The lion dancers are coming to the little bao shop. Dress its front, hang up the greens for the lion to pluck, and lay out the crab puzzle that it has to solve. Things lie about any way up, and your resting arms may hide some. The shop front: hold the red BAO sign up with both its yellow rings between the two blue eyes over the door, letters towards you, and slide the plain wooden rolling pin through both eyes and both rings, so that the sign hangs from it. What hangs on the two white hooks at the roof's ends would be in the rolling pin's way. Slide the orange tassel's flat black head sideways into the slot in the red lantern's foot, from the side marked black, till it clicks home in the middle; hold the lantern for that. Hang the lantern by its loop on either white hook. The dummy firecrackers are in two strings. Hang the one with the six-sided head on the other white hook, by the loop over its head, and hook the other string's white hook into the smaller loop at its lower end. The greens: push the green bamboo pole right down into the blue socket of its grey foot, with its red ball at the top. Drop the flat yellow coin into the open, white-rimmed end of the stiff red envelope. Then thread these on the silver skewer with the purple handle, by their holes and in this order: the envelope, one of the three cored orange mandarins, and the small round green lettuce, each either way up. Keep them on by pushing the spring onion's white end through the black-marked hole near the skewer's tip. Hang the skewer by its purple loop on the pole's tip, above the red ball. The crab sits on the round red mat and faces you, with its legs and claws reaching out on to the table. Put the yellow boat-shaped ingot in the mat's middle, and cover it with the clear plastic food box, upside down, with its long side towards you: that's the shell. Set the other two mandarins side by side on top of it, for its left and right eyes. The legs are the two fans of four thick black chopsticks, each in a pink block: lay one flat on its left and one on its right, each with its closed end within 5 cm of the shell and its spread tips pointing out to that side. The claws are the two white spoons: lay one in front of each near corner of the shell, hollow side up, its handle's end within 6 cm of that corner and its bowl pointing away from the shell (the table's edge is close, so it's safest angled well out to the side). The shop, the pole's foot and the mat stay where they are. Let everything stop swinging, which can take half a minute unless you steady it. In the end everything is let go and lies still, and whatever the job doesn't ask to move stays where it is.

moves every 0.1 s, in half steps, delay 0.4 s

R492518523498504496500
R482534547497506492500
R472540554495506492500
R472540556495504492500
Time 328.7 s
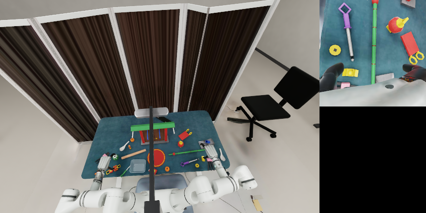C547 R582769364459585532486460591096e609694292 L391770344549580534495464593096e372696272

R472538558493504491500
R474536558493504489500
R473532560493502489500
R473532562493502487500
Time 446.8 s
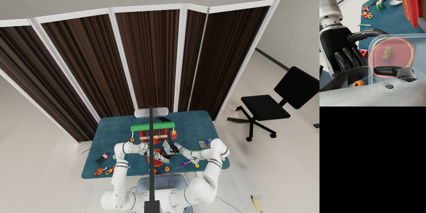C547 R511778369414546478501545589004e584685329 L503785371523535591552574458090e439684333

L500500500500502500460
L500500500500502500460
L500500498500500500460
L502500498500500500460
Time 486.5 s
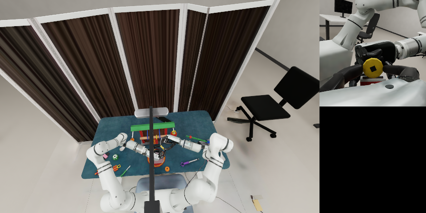C547 R496710346425512435434477571033e577658326 L495723350562536570568521429042e409663322

R500506500
R500506500
R502506502
R500504502
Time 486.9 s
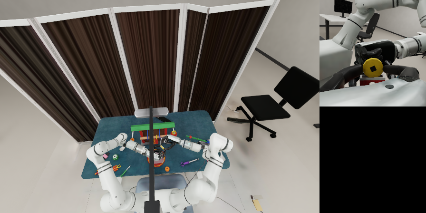C547 R496710347425512435434477571033e577658326 L495723350562536570568521429042e409663322

hold
hold
hold
R500500500500500500520
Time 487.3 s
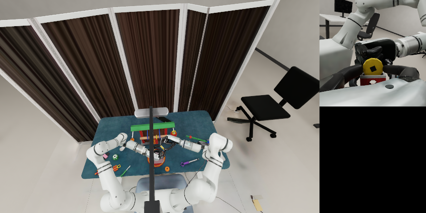C547 R496711347425512435434477571033e577659326 L495723350562536570568521429042e409663322

R500500500500500500520
R500500500500500500516
R500500500500500500505
hold
hold
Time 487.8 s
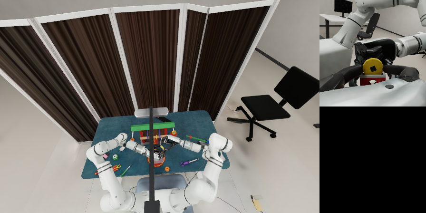C547 R496711347425512435434477571036e577659326 L495723350562536570568521429042e409663322

hold
hold
hold
hold
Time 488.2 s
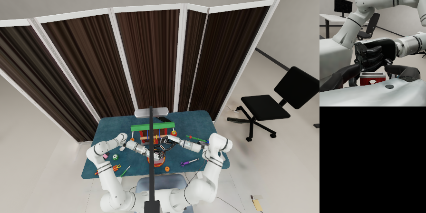C547 R496711347425512435434477571041e577659326 L495723350562536570568521429042e409663322

hold
R520486505500502496500
R539472511503506490500
R549502516507508484500
R549538514505508484500
R549556514503510484500
R535540511503508490500
R533540509503506490500 L496498500492498503490
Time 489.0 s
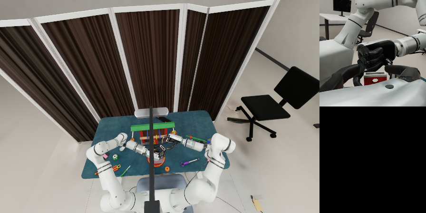C547 R500709348425516436434479573041e579655323 L495723350562536570568521429042e409663322

R538552507503506486500 L494496498482496505490
R545562509503508484500 L492494499480494504490
R532542506501506490500 L494496502488496503490
R530544504501508490500 L494496502488496503490
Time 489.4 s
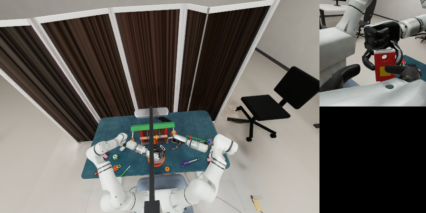C547 R509717351423525441437483576041e581656322 L495723350562537569568520429042e409663322

R532556504505508486500 L492496501482494505490
R540566507503510484500 L492494503482492505490
R528544504501508488500 L494496504488494503490
R524546502501508488500 L494498500486496503490
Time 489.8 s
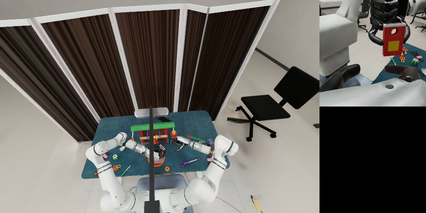C547 R516728352423534446439486578041e584660322 L494722349558549565570512429042e409661321

R526558502505508486500 L494498498482496505490
R532570500503510484500 L492494501482494505490
R522548500501508490500 L494494504488496503490
R520548499501508490500 L494496504488496503490
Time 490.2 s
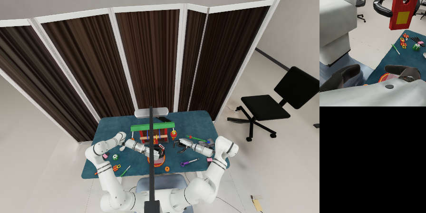C547 R522738353424542451442489581041e585664323 L492722349555557562572506431042e409660320

R522560500505508486500 L494496502482494505490
R526570498503510484500 L492496501480494504490
R516548497501508492500 L494496502488496503490
R518548497503508492500 L494496502488496503490
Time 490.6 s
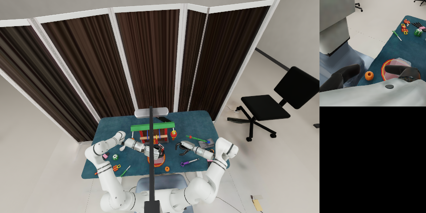C547 R527749354425550457446492584041e588669323 L491721348551566555574499433042e410659320

R522558500505508486500 L492496499482494505490
R526568498503510484500 L492496501480494504490
R516546497503508490500 L494496504488496503490
R520546498503508492500 L494496502488496503490
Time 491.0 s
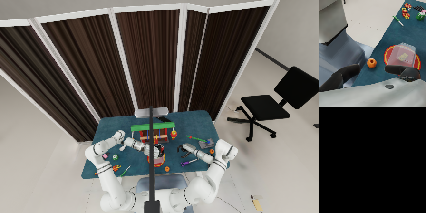C547 R531760354428558463451494587041e590675324 L490721348548574548576492436042e410658320

R528556500505508488500 L492496499482496505490
R534568499503510486500 L492494503480494504490
R520546498503508492500 L496496504488496503490
R524544500503508492500 L496498502488496503490
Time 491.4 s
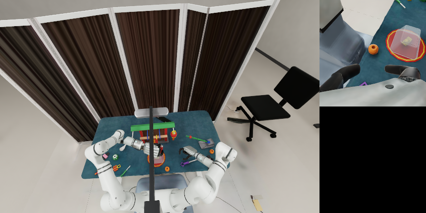C547 R536771354432566469455495589041e591683323 L489720348544580540579486440042e410658320

R532552502505508488500 L494498500482496503490
R540562501505510486500 L492496499480494502490
R526542500503508492500 L494498500486496503490
R524536500503506492500 L494498502488496503490
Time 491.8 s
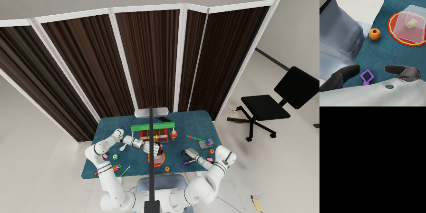C547 R541782354436572475460496592041e593691321 L488720347541586530581481444042e411657320

R526536502505506490500 L496498502488498503490
R526538500503506492500 L496498502488498503490
R520530501502506494500 L496498502490498501490
R516524501502504496500 L496498502492498501490
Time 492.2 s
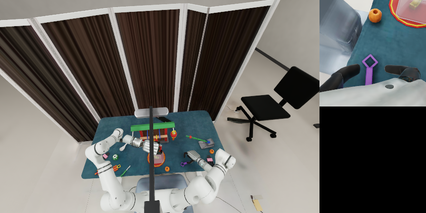C547 R548792354440578481465496594041e594699319 L487719347539590520583476450042e411658320

R512518499502504496500 L498500502494498502490
R512514501 L498502502496498502490
R508510501 L498500502
R506506500 L494498500484496503490
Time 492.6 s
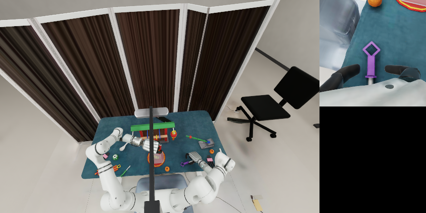C547 R552799354444581485468496595041e595704317 L486719347537592513584473453042e412658321

L490496499469494506490
L488496501465492505490
L490496499466492503490
L494498500480496502490
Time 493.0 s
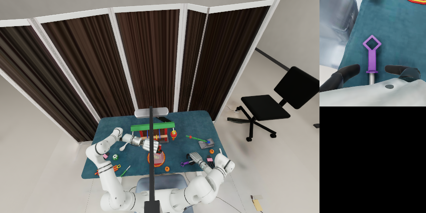C547 R554801354445582486470495595041e595706316 L486718346536593509585471455042e412658321

L496500502
hold
hold
hold
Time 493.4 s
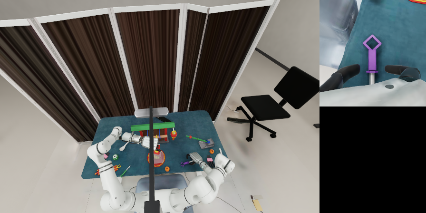C547 R555801354445582486470495595041e595706315 L484718346533594488588465467042e412660322

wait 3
R494514500500500498487
R492528497500500498487
R490530497500502500494
R494524500
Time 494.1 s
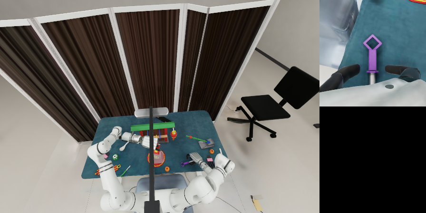C547 R555801354445582486470496595041e595707315 L484718346533594487588465468042e413660322

R496512502
R498510502
R498512502
R496514500
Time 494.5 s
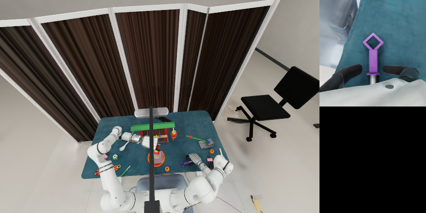C547 R553806354446583487470496595034e594711315 L484718346533594487588465468042e413660322

R496514500
R496514500
R496512500
R498506502
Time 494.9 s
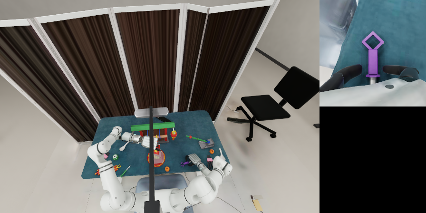C547 R553809354446583487470496595034e593713314 L484718346533594487588465468042e413660322

hold
hold
hold
hold
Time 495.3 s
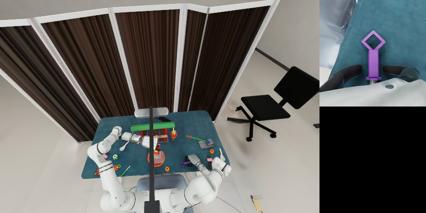C547 R552811353446583487470496595034e592715313 L484718346533594487588465468042e413660322

R500500500500500500468
R500500500500500500468
R500500500500500500489
R500498500500500500489
R500498500500500500489
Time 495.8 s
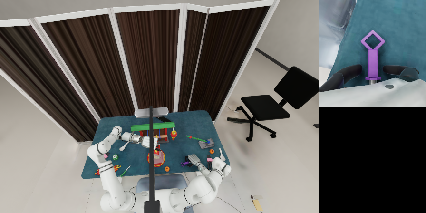C547 R552811354446583487470496595015e592716313 L484718346533594487588465468042e413660322

R502486500
R504474502
R506452504
R506436502
R504456502
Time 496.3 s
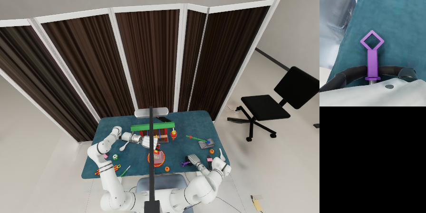C547 R552811353446583487470496595015e592715313 L484718346533594487588465468042e413660322

R502484502
hold
hold
hold
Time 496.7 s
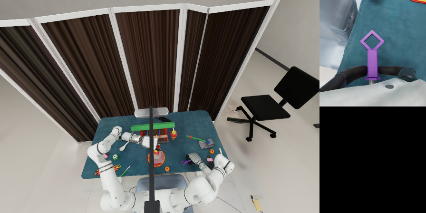C547 R553802354446583487470496595015e594707315 L484718346533594487588465468042e413660322

hold
R499466510513492493490 L502456506504500500490
R499434520527484486490 L501414510508502501490
R496418530533482484490 L513398535513498493490
R494424526529484484490 L522412554511492489490
R492430523527484484490 L527440562505484482490
R490436521527484482490 L529462562502478478490
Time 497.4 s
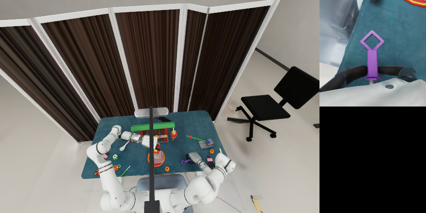C547 R553797355450586490466491594015e595704316 L483713347532594488588466467042e413658321

R493458514519490487490 L519484544499482484490
R489456513519488489490 L507494519499492492490
R487446517525484482490
R478436520530482480490
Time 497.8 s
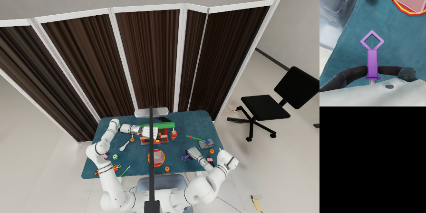C547 R552783360462592503453477585015e596696317 L487697357540591496587460472042e414655320

R477440516528484480490
R475444514528484478490
R471444514528484478490
R467446512526484480490
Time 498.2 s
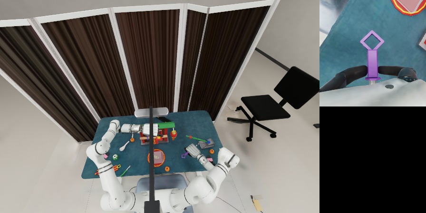C547 R549773363472595516441470575015e596690318 L489696361545589499587456477042e413656320

R467448512526482480490
R465450509526482478490
R463452509526482476490
R459456507526484478490
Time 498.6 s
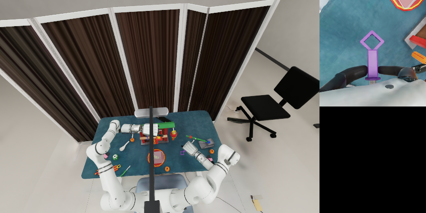C547 R544762366486593533428468561015e594683320 L489696361545589498587456477042e413656320

R461458507526484478490
R459460507524482476490
R459458507524482476490
R459460507524482476490
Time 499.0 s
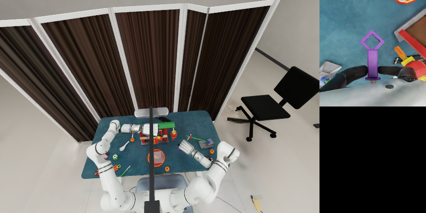C547 R537751369498586551414472543015e591676322 L489696361545589498587456477042e413656320

R461462507524482476490
R463464509524482476490
R465464511524482476490
R465466511524482474490
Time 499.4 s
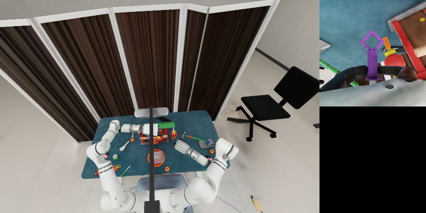C547 R530744370504577564406481530015e588670324 L489696361545589498587456477042e413656320

R467466512524480474490
R469468514522480474490
R473468516524482474490
R477470518524482474490
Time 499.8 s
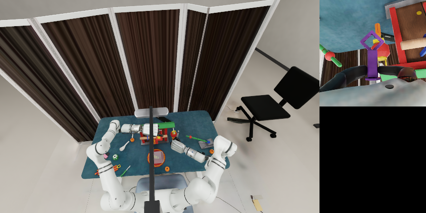C547 R523737372508563577401495515015e583663324 L489696361545589498587456477042e413656320

R479472518524480474490
R480470521524480472490
R480472521524480472490
R482472523524480474490
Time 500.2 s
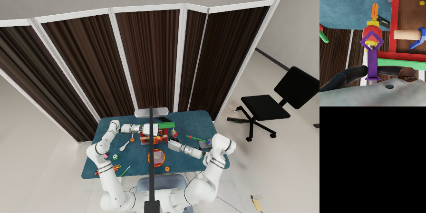C547 R517731375507548587401512502015e579655323 L489696361545589498587456477042e413656320

R486472523524480474490
R488472525524478472490
R488474525522480474490
R493484518515488483490
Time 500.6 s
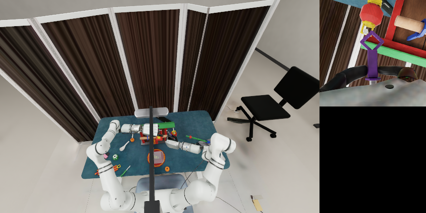C547 R512725378502532595405531491015e575648320 L489696361545589498587456477042e413656320

R495486516513488485490
R495488516513486483490
R495484518513488483490
R495492512509492491490
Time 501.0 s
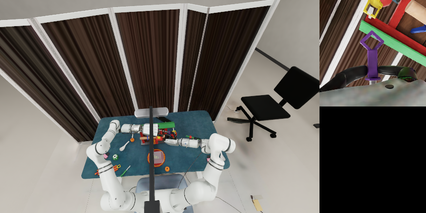C547 R509721382493519598414549485015e571644318 L489696361545589498587456477042e413656320

R497492510509492493490
R495496510507492490490
R493494510509492489490
R493492510509490489490
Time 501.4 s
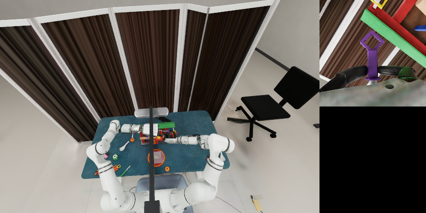C547 R508718385487512598421558482015e569642317 L489696361545589498587456477042e413656320

R495494510509490489490
R497496508507494492490
hold
hold
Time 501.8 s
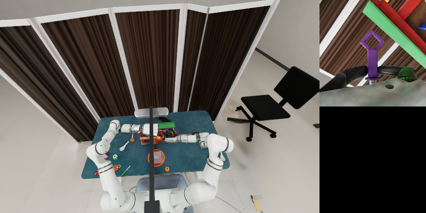C547 R507717387481507598427565481015e568641317 L489696361545589498587456477042e413656320

hold
hold
L502506500502500498490
L502512502504498494490
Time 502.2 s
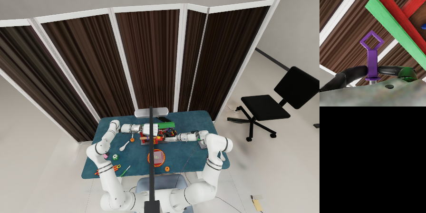C547 R507717388479505598429568481015e567641317 L489696361545589498587456477042e413656320

L504512502
L504510504
L506506506
L506506506
L506506506
L506506504
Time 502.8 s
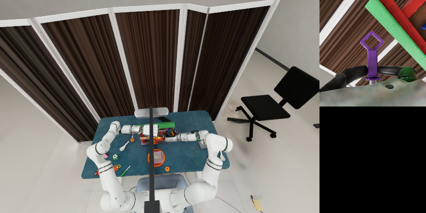C547 R507717388478505598430568481015e567641317 L489697361548588500586454477042e413658321

L506506504
L506506506
L506506506
L508506507
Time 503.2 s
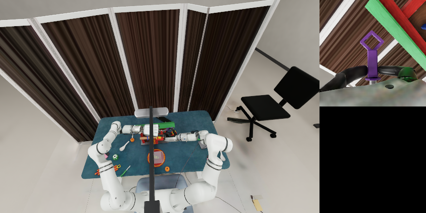C547 R507717388478505598430568481015e567641317 L490699363548588500586454477042e413659322

L508506507
L506506504
L504502502
hold
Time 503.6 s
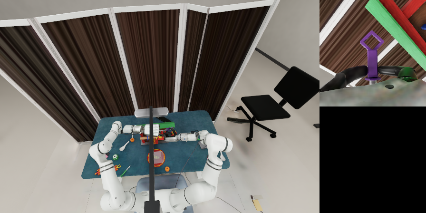C547 R507717388479505598430568481015e567641317 L491700364548588501586454477042e414660323

hold
hold
L506504504
L507508509
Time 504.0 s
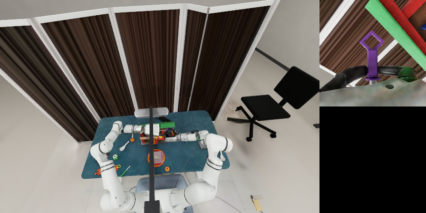C547 R507717388479505598430568481015e567641317 L492701365548588500586454477042e415662324

L506508504
L506506504
L506506506
L506506506
L506506504
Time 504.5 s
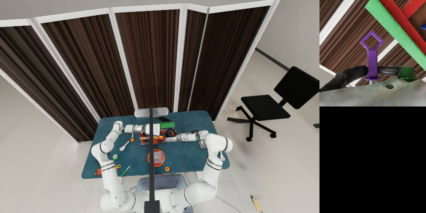C547 R507717388478505598430568481015e567641317 L492702366548588500586454477042e415663325

L508508505
L506506504
L502502502
hold
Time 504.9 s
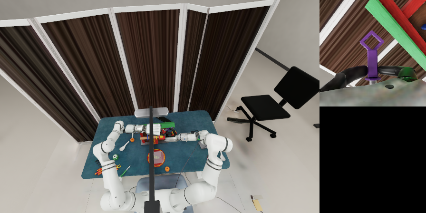C547 R507717388479505598430568481015e567641317 L494703367548588500586454477042e416664326

hold
hold
R500500500506494502490
R500500500512488505490
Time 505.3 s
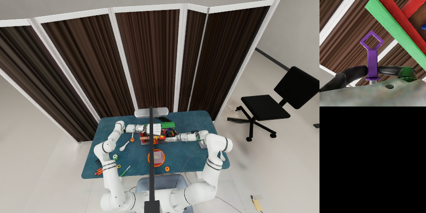C547 R507717388479505598430568481015e567641317 L494704368548588500586454477042e417665326

R502504500512486505490
R502506498512486503490
R502506498514484503490
R502506496514484503490
R502506498514484503490
R502506498514486503490
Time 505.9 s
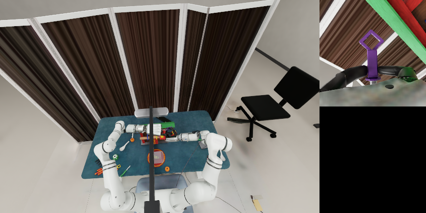C547 R507716388471496596429568481015e568644320 L494704367548588500585454477042e417665326

R502506498514486503490
R500506498512484503490
R500504498506490502490
R500504498
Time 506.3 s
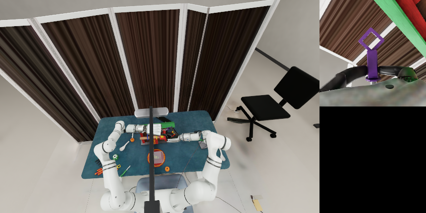C547 R507716388460485591430568481015e570649323 L494704367548588500586454477042e417665326

R500504498
hold
hold
hold
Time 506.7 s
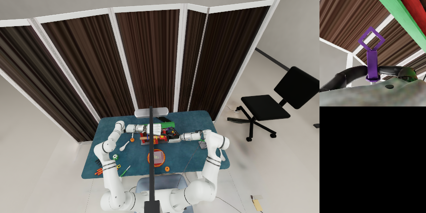C547 R507716388454478586430568480015e571654326 L494704367548588500586454477042e417665326

hold
L500500500500500500540
L500500500500500500540
L500500500500500500530
L500500500500500500507
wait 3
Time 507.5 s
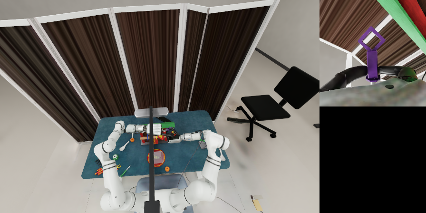C547 R507717388453478586430569479015e571654326 L494704368548588500586454477069e417665326

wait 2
L490482479502502498500
L477462460504502496500
L475456456504502496500
L495492454508502495500
L514528447513504493500
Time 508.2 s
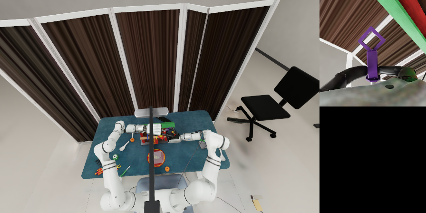C547 R507717388454478586430568479015e571654326 L494703367548588501585454477071e416664326

L519546439510504495500
L511528463506502496500
L507530464508500499500
L507542456516498499500
